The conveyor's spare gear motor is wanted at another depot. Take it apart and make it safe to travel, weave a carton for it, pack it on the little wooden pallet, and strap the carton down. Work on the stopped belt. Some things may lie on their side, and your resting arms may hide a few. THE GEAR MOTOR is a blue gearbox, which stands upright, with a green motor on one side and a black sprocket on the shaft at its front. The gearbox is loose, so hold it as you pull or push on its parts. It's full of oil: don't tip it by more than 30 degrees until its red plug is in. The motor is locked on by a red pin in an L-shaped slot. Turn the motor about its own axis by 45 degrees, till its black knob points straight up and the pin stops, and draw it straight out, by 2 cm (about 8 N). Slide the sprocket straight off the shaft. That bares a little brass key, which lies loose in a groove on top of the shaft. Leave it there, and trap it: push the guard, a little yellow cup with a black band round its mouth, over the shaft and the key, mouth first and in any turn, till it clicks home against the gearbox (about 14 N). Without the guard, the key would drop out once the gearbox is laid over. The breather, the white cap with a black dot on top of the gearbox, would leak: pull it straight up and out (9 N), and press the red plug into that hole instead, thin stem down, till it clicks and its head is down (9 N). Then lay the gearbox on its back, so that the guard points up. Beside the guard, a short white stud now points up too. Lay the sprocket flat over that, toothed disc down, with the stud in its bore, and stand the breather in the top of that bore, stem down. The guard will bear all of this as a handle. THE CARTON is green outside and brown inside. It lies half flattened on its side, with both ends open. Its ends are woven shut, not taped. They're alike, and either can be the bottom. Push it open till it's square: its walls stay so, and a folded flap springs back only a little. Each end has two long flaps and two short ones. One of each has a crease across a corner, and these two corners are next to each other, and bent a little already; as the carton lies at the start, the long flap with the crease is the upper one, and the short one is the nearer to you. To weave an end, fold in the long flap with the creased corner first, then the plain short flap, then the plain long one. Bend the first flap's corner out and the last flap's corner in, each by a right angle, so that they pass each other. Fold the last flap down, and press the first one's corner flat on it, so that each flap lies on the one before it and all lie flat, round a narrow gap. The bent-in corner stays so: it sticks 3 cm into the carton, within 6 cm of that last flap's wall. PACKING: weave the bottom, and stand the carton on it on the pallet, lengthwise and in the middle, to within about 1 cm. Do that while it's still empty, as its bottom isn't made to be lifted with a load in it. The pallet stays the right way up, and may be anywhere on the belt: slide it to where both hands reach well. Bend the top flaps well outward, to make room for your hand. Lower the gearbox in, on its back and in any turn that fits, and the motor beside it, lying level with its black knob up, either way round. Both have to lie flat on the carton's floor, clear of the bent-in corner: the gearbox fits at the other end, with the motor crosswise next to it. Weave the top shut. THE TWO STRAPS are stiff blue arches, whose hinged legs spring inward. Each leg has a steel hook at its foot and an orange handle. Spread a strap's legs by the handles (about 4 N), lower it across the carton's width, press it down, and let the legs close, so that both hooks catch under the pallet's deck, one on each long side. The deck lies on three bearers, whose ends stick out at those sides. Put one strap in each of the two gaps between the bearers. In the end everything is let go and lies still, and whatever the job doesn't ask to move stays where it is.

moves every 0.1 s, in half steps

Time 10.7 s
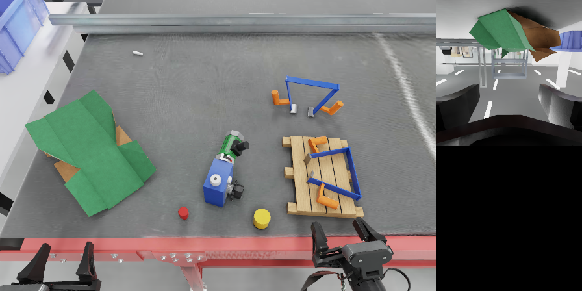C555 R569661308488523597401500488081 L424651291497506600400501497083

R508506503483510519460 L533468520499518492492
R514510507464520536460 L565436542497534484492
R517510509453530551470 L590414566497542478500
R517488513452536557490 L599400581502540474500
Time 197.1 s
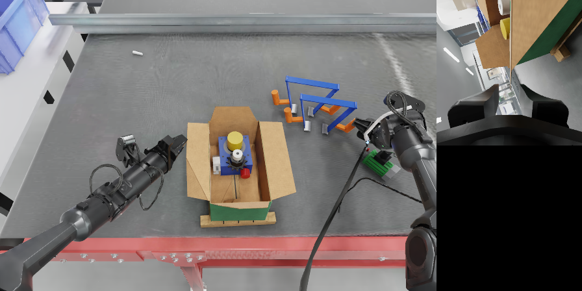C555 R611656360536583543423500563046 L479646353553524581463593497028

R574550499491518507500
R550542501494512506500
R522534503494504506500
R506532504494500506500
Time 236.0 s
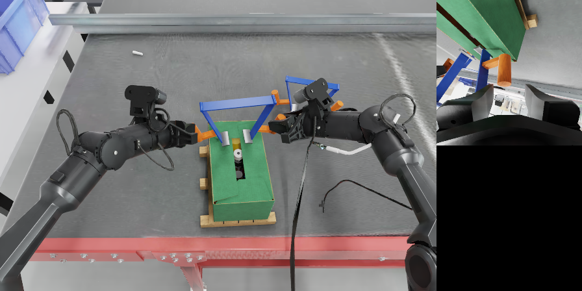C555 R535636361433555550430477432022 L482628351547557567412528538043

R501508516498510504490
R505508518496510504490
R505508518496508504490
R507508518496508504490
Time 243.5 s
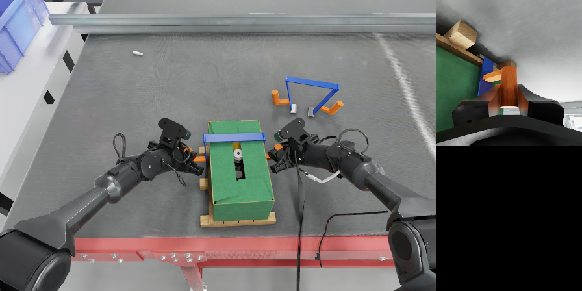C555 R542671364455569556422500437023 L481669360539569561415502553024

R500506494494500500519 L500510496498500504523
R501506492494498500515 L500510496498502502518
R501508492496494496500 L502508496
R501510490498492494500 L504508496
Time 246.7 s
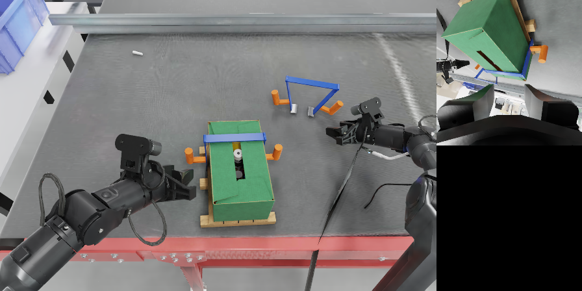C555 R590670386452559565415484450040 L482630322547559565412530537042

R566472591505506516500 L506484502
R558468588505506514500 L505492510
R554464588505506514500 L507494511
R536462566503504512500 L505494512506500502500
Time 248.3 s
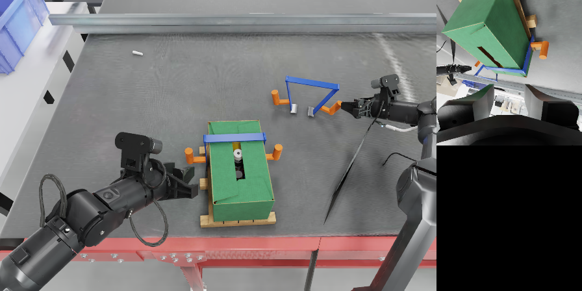C555 R603667406449553568414476455040 L483629323547558567412528537042

R502504500
hold
hold
hold
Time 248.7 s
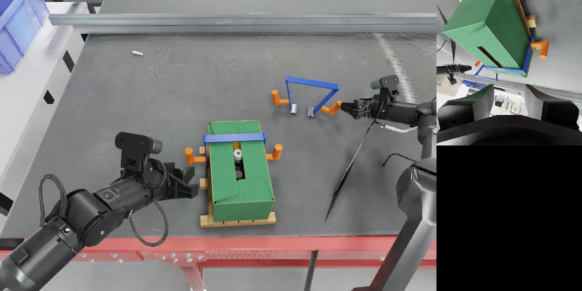C555 R603667406449553568414476455040 L483629323547558567412528537042

hold
hold
hold
R496514506
R493528510
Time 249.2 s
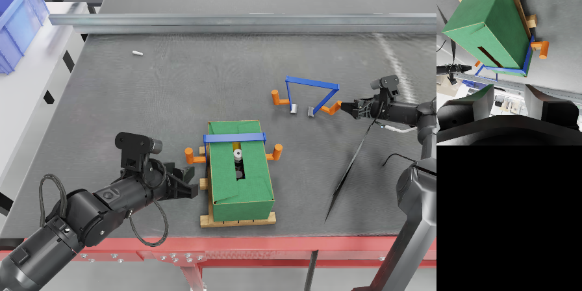C555 R603667406450553568414477455040 L483629323547558567412528537042

R487536517
R480546523
R472548530
R466544536
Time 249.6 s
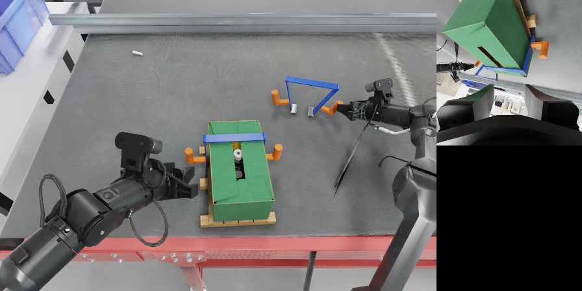C555 R602673409451553569413477456040 L483629323547558567412528537042

R470532534
R476522527
R483518517
R491514509
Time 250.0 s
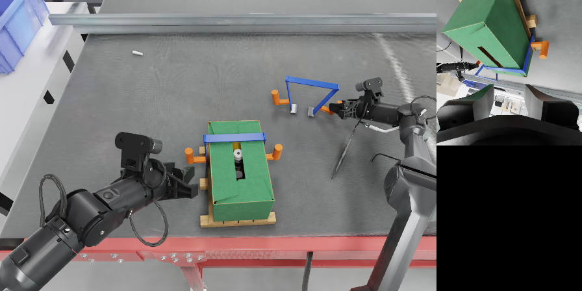C555 R598676413450553569414477454040 L483629323547558567412528537042

R494512506498500500490
R494510506498500500490
R494508504498498500495
R492508503
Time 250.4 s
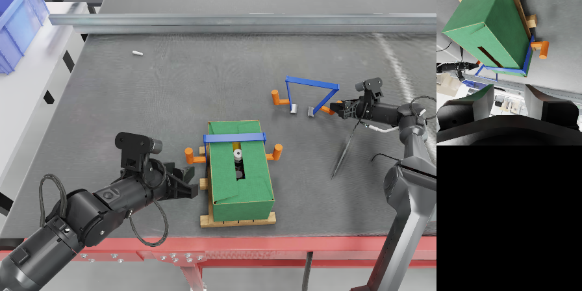C555 R599676413450552569414478455030 L483629323547558567412528537042

R492508503
R492508501
R496506500498498500470
R496504498498498500470
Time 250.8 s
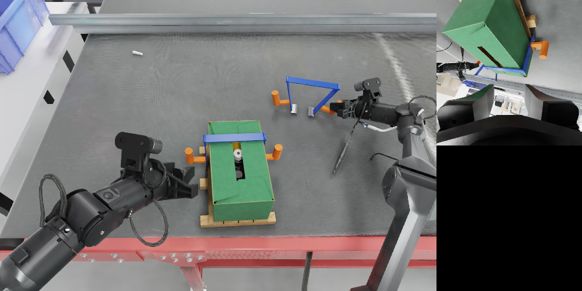C555 R598677414450553569414477455022 L483629323547558567412528537042

R498502498498498500479
R498502498498500502479
R498502498500500500479
R498502498
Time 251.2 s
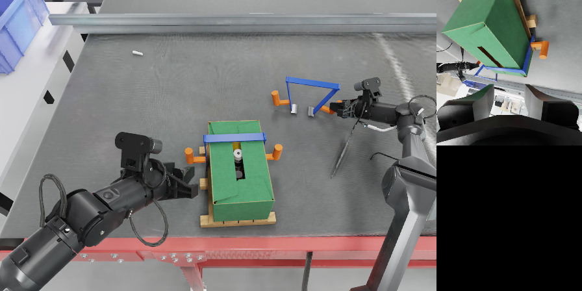C555 R598677414450553569414477455022 L483629323547558567412528537042

R498502498
R499482488
R499462480
R494436472
R490412465504498498490
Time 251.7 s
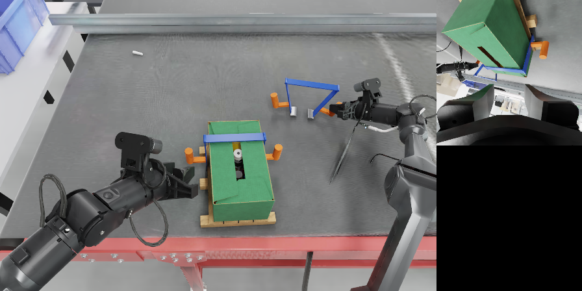C555 R597676411450555567414476455022 L483629323547558567412528537042

R481382457508496499490
R471366450510496499490
R460366441510494501490
R450376437508494501490
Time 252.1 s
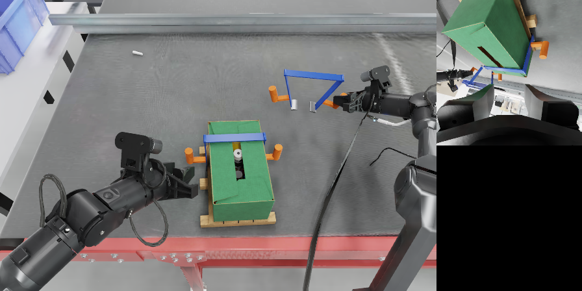C555 R591656402448553567415480451022 L483629323547558567412528537042

R441390428508494503490
R435402424506494502490
R427416419504492502490
R425424417504492502490
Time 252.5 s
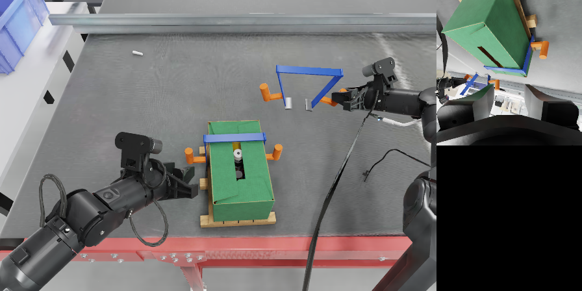C555 R581640389445552566418482446022 L483629323547558567412528537042

R424440413502492504490
R424452409500492504490
R424468407498490504490
R422480405496490506490
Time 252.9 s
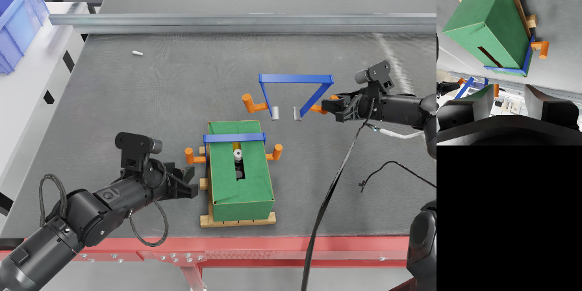C555 R569631374442552563421483441022 L483629323547558567412528537042

R422496403494490506490
R422510401491490507490
R424520399489490507490
R426528399488490507490
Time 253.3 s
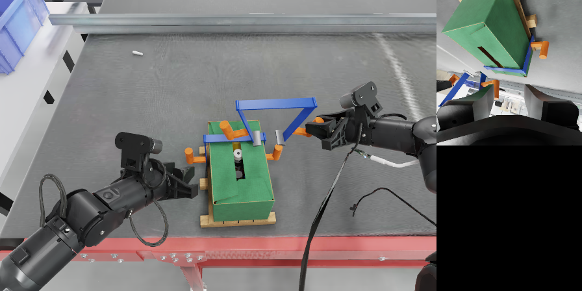C555 R553629352436552557427482434022 L483629323547558567412528537042

R430540405486490507490
R434550413484492507490
R444548444488496507490
R452542475490502505490
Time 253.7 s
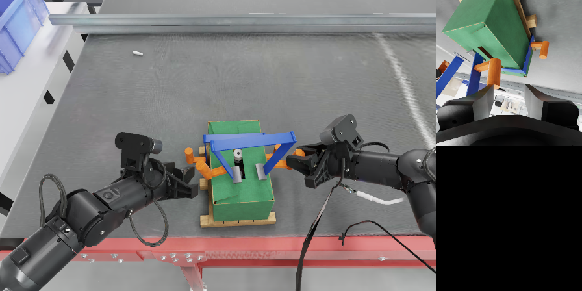C555 R541634334431554549433479428022 L483629323547558567412528537042

R468528502494506504490
R479518515496510504490
R493516522494508504490
R502516526492508503490
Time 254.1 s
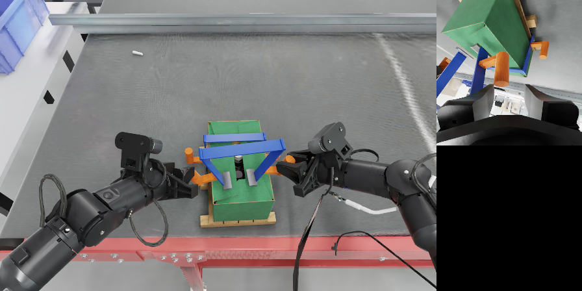C555 R536634332431553549434480428022 L483629323547558567412528537042

R504518526492508503490
R506518526492508503490
R506518526492508503490
R506518526492508503490
R504518524492506503490
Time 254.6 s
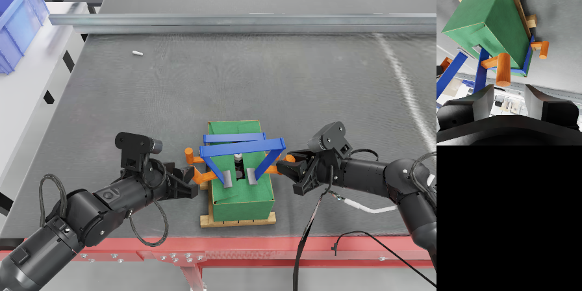C555 R537635333432553550432479430022 L483629323547558567412528537042

R503512518494504504490
R501504510
R500498504
R500496502
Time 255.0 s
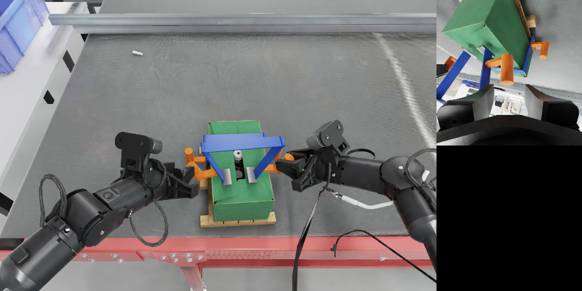C555 R537637335432554549432476431022 L483629323547558567412528537042

hold
hold
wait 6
L508516505502508498500
L517532509502516496500
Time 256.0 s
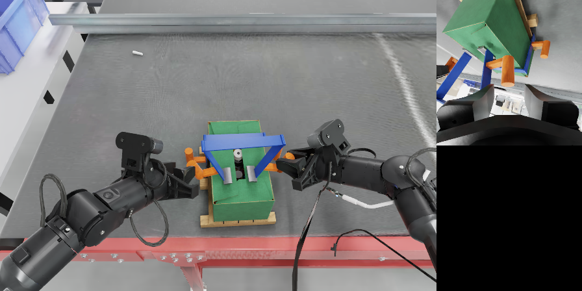C555 R537636335432553550431476431022 L484629323549557566413529540042

L523540520504518498500
L524542528504518498500
L518530525504512498500
L513522521502508498500
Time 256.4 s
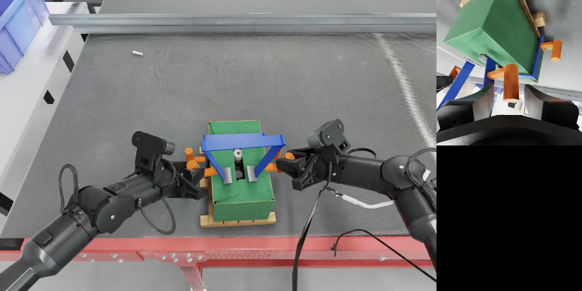C555 R537636335432553550431476431022 L488634327555555563417527549042

L505514512500504498496
L501510508
L498504504500500496488
L496502502498498496490
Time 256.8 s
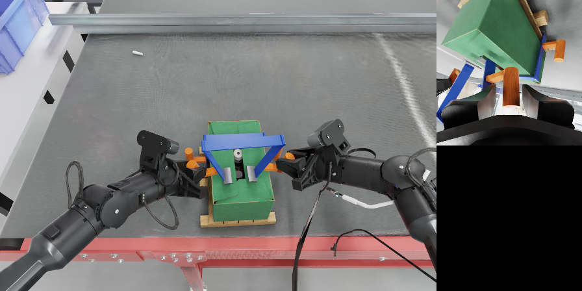C555 R537636335432553550431476431022 L490636328557555562418527551034

L496500500498498496494
L496502498
L496502498
L496502498
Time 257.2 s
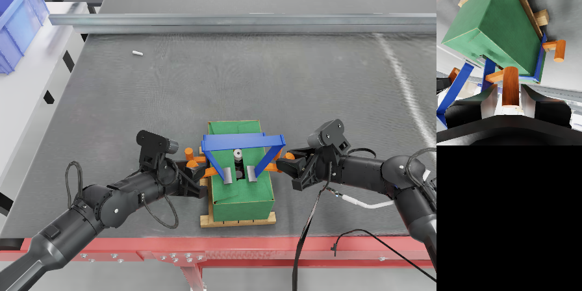C555 R537636335432553550431476431022 L490636329557555562418528551032

L496502498498500498468
L498498498500500500468
L500496498500500500478
L500498498500500500478
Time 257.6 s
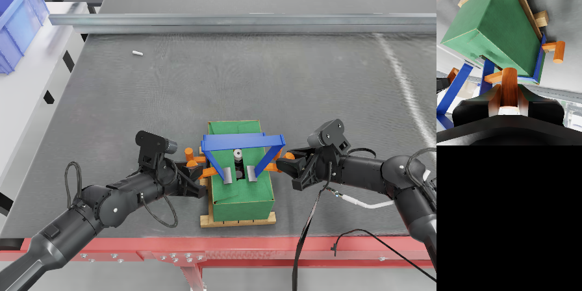C555 R537636335431553550431476431022 L489637329557555561418528550022

L498498500500500500478
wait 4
R512496505503502484490 L490492499501502514490
R523490510506504472490 L480486503500502528490
R533484512509506456490 L468480504499502544490
R545484515512508447490 L462480505500502554490
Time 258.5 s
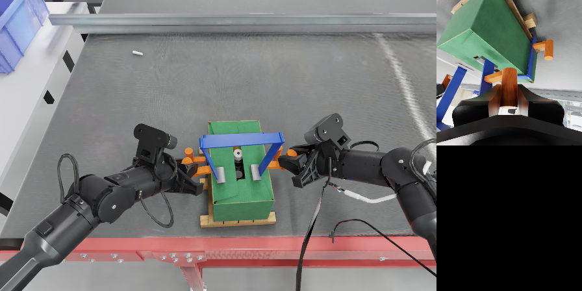C555 R539634336439561550429486431022 L485634329549563561415518550022

R551480515512508443490 L458484505500504560490
R553476516514510441490 L457486507500504562490
R549476513514510445490 L459484507500504560490
R547478515514508447490 L461486507500504558490
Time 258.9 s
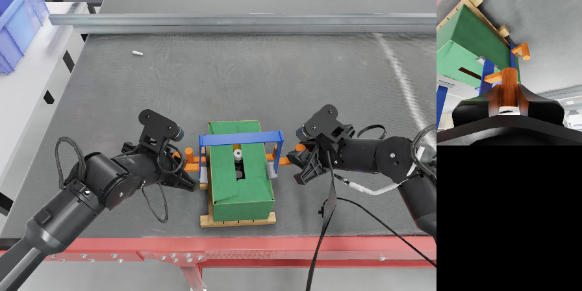C555 R544631337456572553428506431022 L480631329532574559414496551022

R539496515513508461490 L472504506501504544490
R531514516510506473490 L480520507502504530490
R525540518509504481490 L488548507501504520490
R523558520511504485490 L489566507501502514490
